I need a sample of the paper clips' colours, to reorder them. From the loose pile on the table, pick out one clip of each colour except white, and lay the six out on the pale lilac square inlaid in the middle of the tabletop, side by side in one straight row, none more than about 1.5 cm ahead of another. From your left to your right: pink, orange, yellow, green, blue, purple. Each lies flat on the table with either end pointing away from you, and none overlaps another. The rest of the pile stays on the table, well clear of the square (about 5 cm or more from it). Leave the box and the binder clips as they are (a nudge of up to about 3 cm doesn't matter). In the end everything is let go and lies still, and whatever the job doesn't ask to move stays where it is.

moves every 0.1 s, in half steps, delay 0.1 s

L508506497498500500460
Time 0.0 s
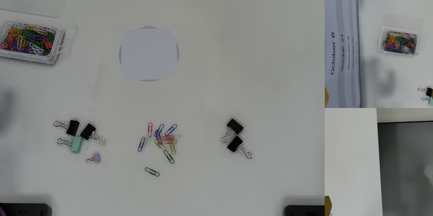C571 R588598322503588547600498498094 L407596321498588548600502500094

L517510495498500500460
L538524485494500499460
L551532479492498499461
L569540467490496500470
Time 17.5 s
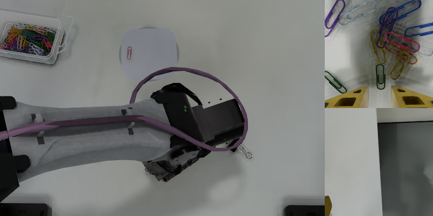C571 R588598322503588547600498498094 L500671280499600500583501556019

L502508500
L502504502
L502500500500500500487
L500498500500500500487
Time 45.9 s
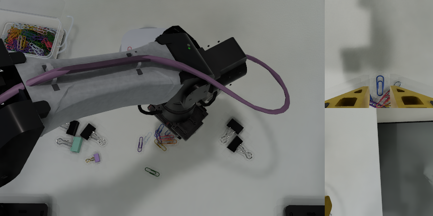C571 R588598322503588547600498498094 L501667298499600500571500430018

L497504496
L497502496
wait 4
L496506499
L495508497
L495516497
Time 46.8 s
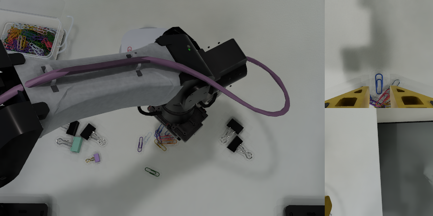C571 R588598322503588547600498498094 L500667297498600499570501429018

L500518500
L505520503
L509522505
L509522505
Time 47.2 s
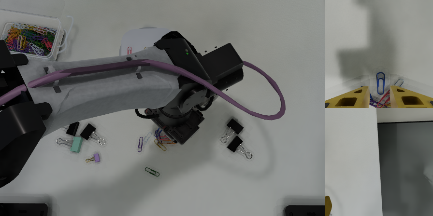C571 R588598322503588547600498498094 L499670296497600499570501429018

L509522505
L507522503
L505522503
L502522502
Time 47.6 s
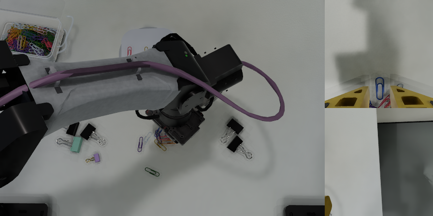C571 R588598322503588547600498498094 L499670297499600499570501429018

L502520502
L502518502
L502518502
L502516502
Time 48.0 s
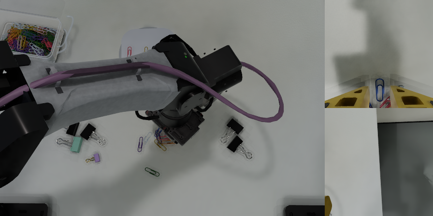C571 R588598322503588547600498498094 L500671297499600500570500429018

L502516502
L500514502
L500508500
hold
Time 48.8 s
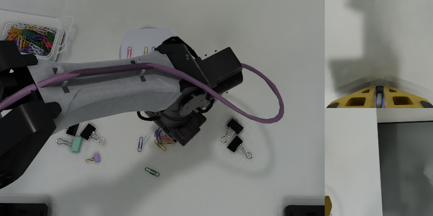C571 R588598322503588547600498498094 L500672297499600499570500429007

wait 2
L496498501500500500507
hold
L498498500
L498496500
L500494502
L503492504
L505486505
L507480507
L509470506
L512462510
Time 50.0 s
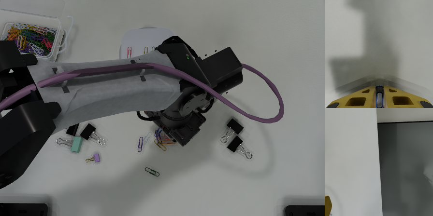C571 R588598322503588547600498498094 L500672297498600499570500429007

L508464521500494500500
L502466532500486500500
L493468562500468500500
L483470586500454500500
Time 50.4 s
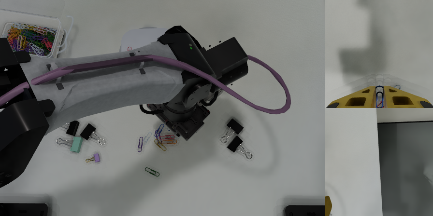C571 R588598322503588547600498498094 L501667300499600500573500431007

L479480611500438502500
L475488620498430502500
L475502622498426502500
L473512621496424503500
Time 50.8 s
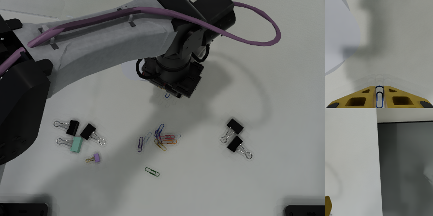C571 R588598322503588547600498498094 L499665317500600500589500454007

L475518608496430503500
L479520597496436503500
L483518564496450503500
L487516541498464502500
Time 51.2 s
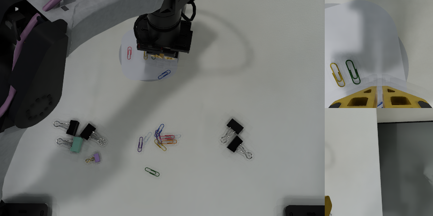C571 R588598322503588547600498498094 L496669335500600500599500486004

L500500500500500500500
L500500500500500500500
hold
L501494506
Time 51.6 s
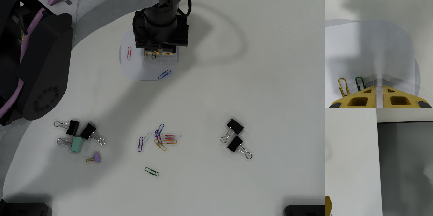C571 R588598322503588547600498498094 L494671337499600498600501493004

L503494506
L503492504502500498517
L503492506502500498517
L505494503502500498509
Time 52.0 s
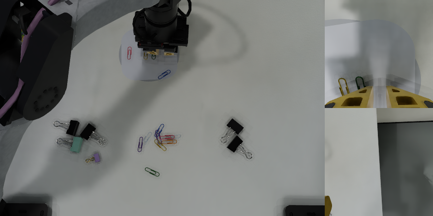C571 R588598322503588547600498498094 L494671337499600498600501493020

L505494503
L505494503
L505494503
L503490504
L503486504
L502478502502502500500
L504470499502506500500
L506464487502532500500
L503462473502558500500
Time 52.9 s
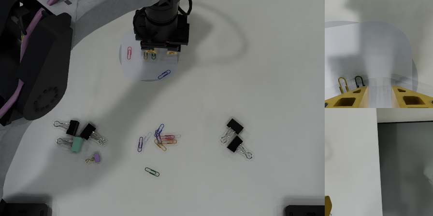C571 R588598322503588547600498498094 L495670338499600499600501491020

L504466457502590500500
L504472442502612500500
L508482444502618498500
L510490452502618498500
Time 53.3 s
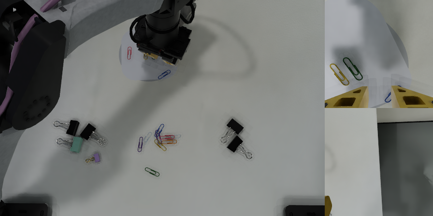C571 R588598322503588547600498498094 L495668331498600498588501453020

L509492470503590495500
L507492484503564495500
L505488495505536495500
L504486501505520495500
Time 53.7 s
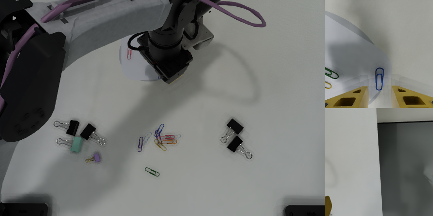C571 R588598322503588547600498498094 L495669325498600498559499419020

L502486502503512495500
L500484502504506497500
L502484502504504497500
L502484502
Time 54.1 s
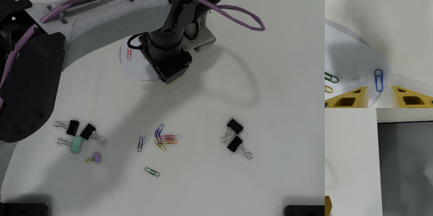C571 R588598322503588547600498498094 L495669325498600498556499417020

L500486502
L500492500
hold
L498504498
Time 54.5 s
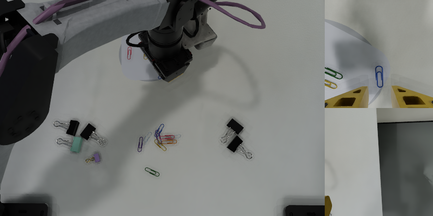C571 R588598322503588547600498498094 L496666326500600500555500417020

hold
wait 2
L498504498
L495506497
L495510495
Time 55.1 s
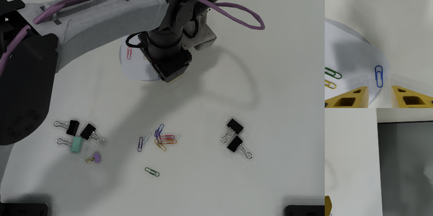C571 R588598322503588547600498498094 L495667325500600499555500417020

L495512497
L500512500
L503512504502498498500
L505510505
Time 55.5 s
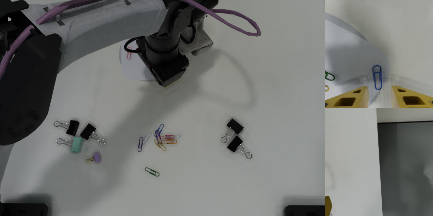C571 R588598322503588547600498498094 L494670324499600499555499417020

L505514505
L502516502
L500518502
L500516500
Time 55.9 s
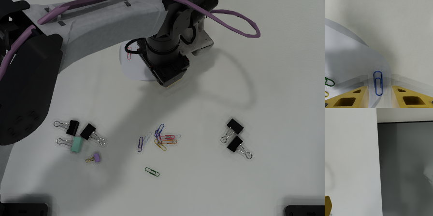C571 R588598322503588547600498498094 L495671325500600500555500417020

L500516500
L500514500
L500514500
L500512500
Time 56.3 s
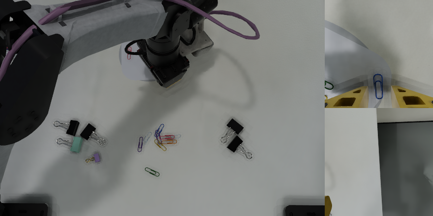C571 R588598322503588547600498498094 L495672325500600500555500417020

L500512498
L498512498
L498512498
L498512498
L498512498
L498512498
L498512498
L500510498
L500504498
L500502500500500500486
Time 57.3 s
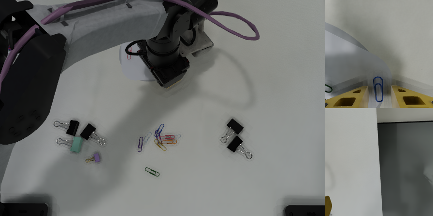C571 R588598322503588547600498498094 L495672325500600500555500417020

L500500500500500498486
L500500500500500498495
hold
hold
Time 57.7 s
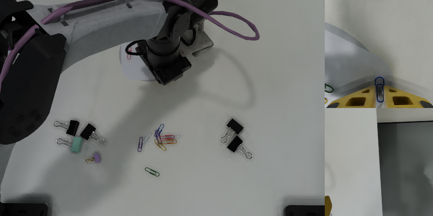C571 R588598322503588547600498498094 L495672325500600500555500417007

hold
L500500498498500498506
hold
hold
L500496498
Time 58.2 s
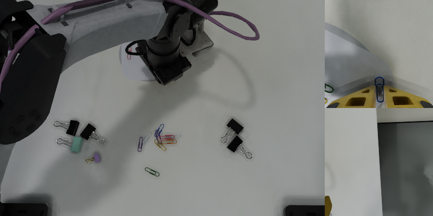C571 R588598322503588547600498498094 L495672325500600500555500417006

L500492498
L500482498
L500472498
L501464504500488498500
L499458508500474498500
L501456526502446500500
L499460541504422499500
L497472551502402500500
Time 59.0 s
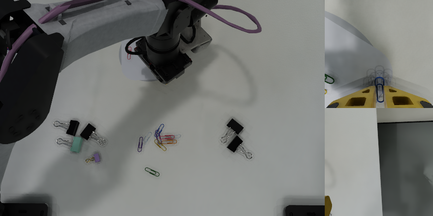C571 R588598322503588547600498498094 L495670326500600499566499425006

L491494552498388502500
L488510545497388505500
L489512541497392505500
L491506530499416504500
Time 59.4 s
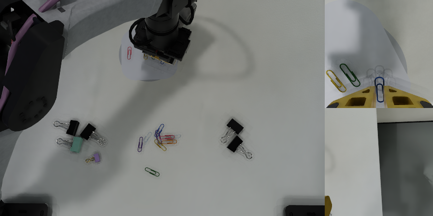C571 R588598322503588547600498498094 L495670333501600500594499465006

L494500525501436504500
L495498517501460504500
L496496513501476504500
L495494509501486504500
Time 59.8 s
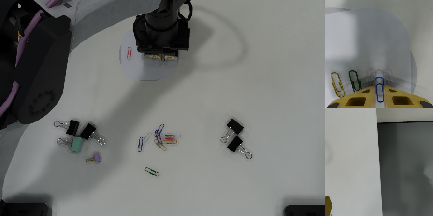C571 R588598322503588547600498498094 L495672335501600499600499493006

L495492509500490502500
L495492509502492502500
L495492509502494502500
L494492509
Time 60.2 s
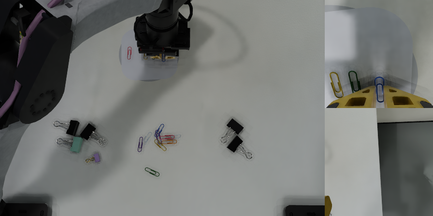C571 R588598322503588547600498498094 L495672335500600498600499497006

L495492509
L495492509
L497496505
L496500503
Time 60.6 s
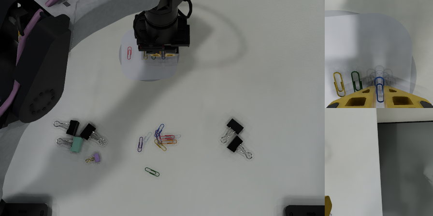C571 R588598322503588547600498498094 L495671336501600499600499499006

L496502501
hold
hold
hold
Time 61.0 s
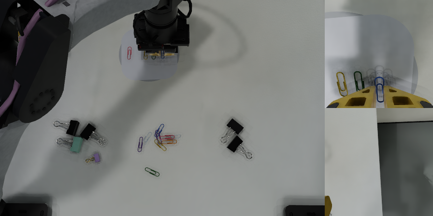C571 R588598322503588547600498498094 L495671337500600500600500499006

hold
L500500500500500500515
L500500500500500500515
L500500500500500500509
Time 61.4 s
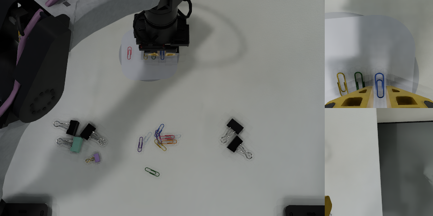C571 R588598322503588547600498498094 L495671337500600500600500499016

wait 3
L500494500
L500490500
L502478498500502500500
L501470496500504500500
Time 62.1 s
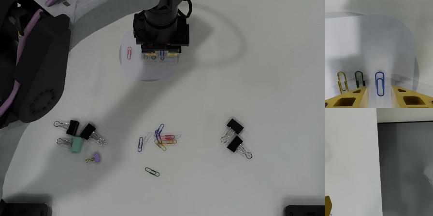C571 R588598322503588547600498498094 L495670337499600499600501499020

L502464477500520500500
L505458459500538500500
L508458430500564500500
L512452406502586498500
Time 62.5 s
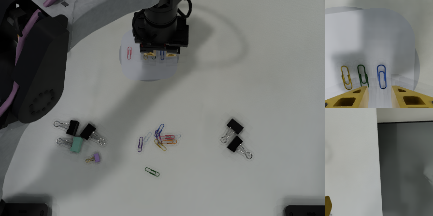C571 R588598322503588547600498498094 L494669333497600497599503488020

L519456389503608495500
L524462386505620491500
L527472388504628489500
L527478388504632489500
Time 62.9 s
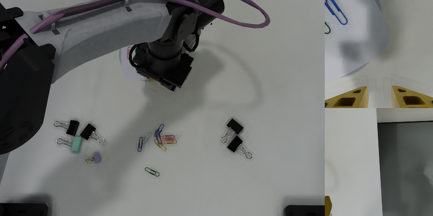C571 R588598322503588547600498498094 L494666316495600496584502445020

L528486393504628487500
L527492398504622487500
L525500414504606487500
L524504429504592487500
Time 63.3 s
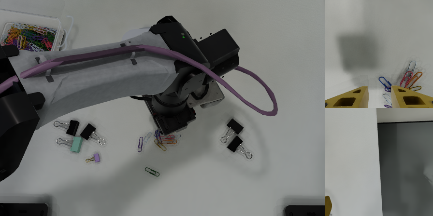C571 R588598322503588547600498498094 L496666298494600497537499407020

L521502456504566487500
L518498474504544487500
L515488491504526487500
L513484496504516487500
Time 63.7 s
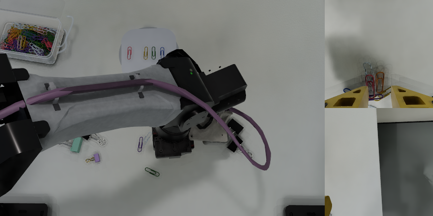C571 R588598322503588547600498498094 L497670290494600498507498400020

L511482496502512489500
L509482494502508489500
L509482492502508489500
L509482492502506489500
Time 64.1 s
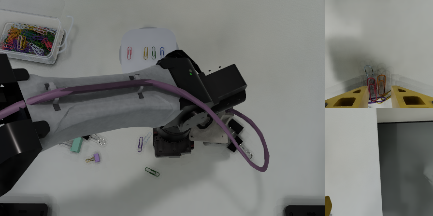C571 R588598322503588547600498498094 L498670290496600499504499400020

L507484495501506492500
L508490497499504494500
L503498495
L501502496
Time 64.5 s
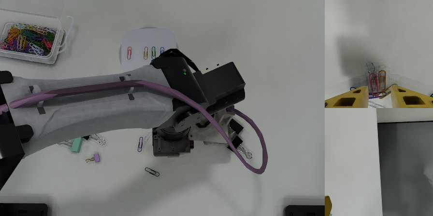C571 R588598322503588547600498498094 L498667291499600501502501400020

L499502496
L499502496
hold
hold
hold
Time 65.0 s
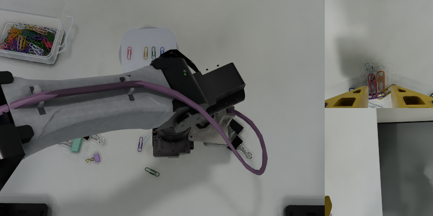C571 R588598322503588547600498498094 L498667290499600500501500400020

hold
hold
L499502494
L498504490
L497506484
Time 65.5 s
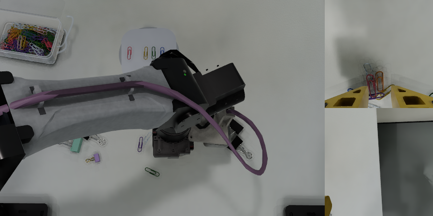C571 R588598322503588547600498498094 L498668290499600500501500400020

L499508482
L501508486
L502508487502494498500
L503510493502494498500
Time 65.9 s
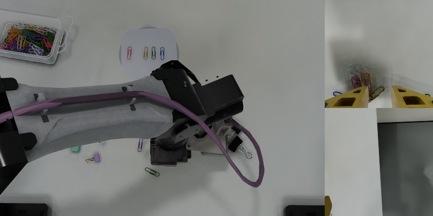C571 R588598322503588547600498498094 L497670286498600499499499400020

L504510497502494498500
L506508501502494498500
L507508503502494498500
L504508501
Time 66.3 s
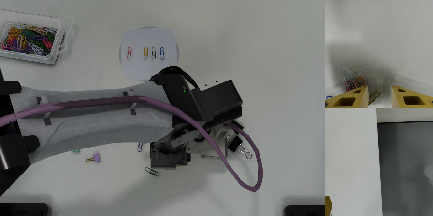C571 R588598322503588547600498498094 L497671286499600499500499400020

L502510500
L500510500
L500508500
L500506500
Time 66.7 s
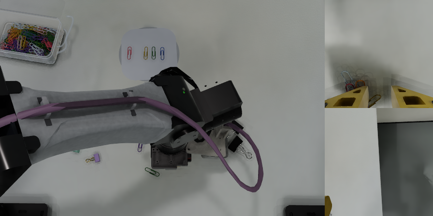C571 R588598322503588547600498498094 L498672286499600500500500400020

L500506500
L500506500
L500506500
L498506500
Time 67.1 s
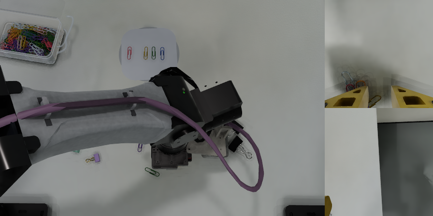C571 R588598322503588547600498498094 L498672286500600500501500400020

L498506500
L498506500
L498506500
L498504500
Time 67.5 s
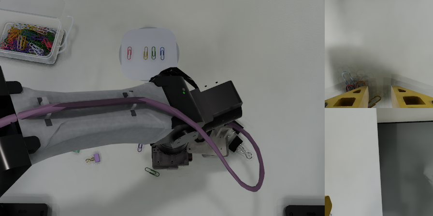C571 R588598322503588547600498498094 L498672286500600500502500400020

L498504500
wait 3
L498504500
L500504500
L504504497
L509504492
L512504488
L517502483
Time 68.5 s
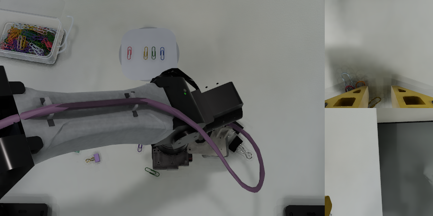C571 R588598322503588547600498498094 L498672286499600500502501400020

L521502480
L518500487
L516500489
L513496492
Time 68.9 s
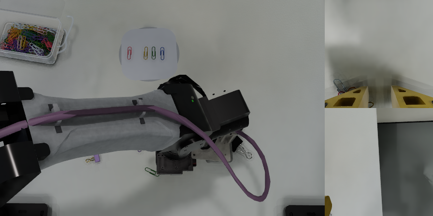C571 R588598322503588547600498498094 L499672284498600501502501400020

L513490492
L510482498
L509474505
L506468513
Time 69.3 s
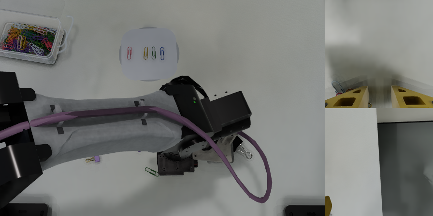C571 R588598322503588547600498498094 L500672284498600501502501400020

L505466519
L502470520
L499474518
L502478512
